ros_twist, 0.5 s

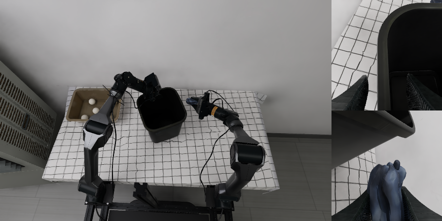R 434 -160 196, 62 71 -34, 58 -12 81, 27. L 469 22 204, 16 -66 -73, -94 -33 10, 41. Camera -103 -43 1026, 50 3 -87, 4 -100 -1

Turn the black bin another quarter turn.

right_twist: {linear: {x: 0.000, y: 0.001, z: -0.001}, angular: {x: 0.00, y: 0.00, z: -0.01}}
right_gripper: {position: 0.000}
left_twist: {linear: {x: -0.007, y: 0.013, z: 0.069}, angular: {x: -0.12, y: -0.05, z: 0.18}}
left_gripper: {position: 0.042}
